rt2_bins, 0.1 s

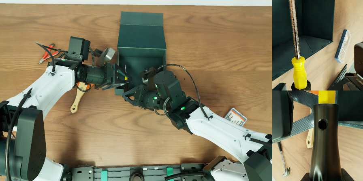R 267 30 120, 26 81 -53, -1 -54 -84, 19. L 318 40 137, 1 -86 -52, -5 -52 85, 47. Camera 63 29 785, 32 -4 -95, -3 -100 4

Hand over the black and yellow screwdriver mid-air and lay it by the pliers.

0 128 128 128 128 128 128 255 128 127 127 128 129 128 137
